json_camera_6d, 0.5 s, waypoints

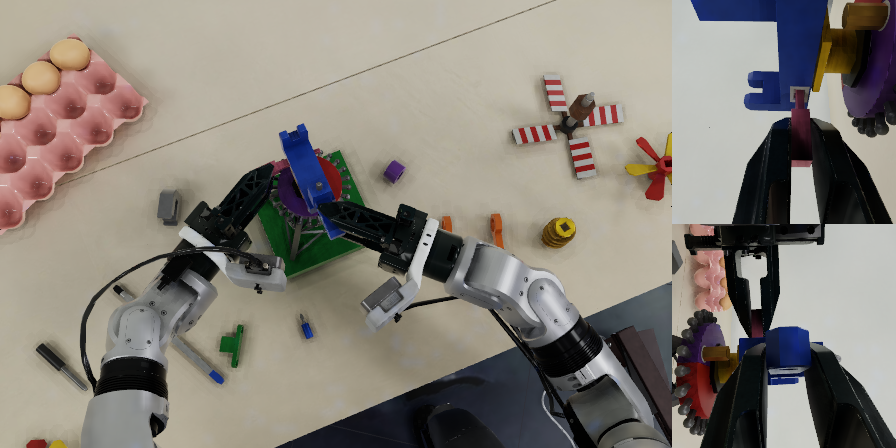R -6 -10 693, -93 -35 11, -1 -27 -96, 18. L -73 -50 726, 60 -77 20, 2 27 96, 10. Camera 829, 0 -28 -96
{"right": {"position": [-0.006, -0.010, 0.693], "rotation": [-0.367, 0.895, -0.252, -0.006, -0.274, -0.962], "gripper": 0.018}, "left": {"position": [-0.073, -0.050, 0.726], "rotation": [0.798, 0.576, -0.176, 0.019, 0.268, 0.963], "gripper": 0.010}}

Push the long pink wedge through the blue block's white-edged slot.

{"right": {"position": [-0.006, -0.010, 0.694], "rotation": [-0.375, 0.890, -0.260, 0.005, -0.278, -0.960], "gripper": 0.000}, "left": {"position": [-0.063, -0.053, 0.725], "rotation": [0.795, 0.580, -0.178, 0.021, 0.267, 0.963], "gripper": 0.000}}
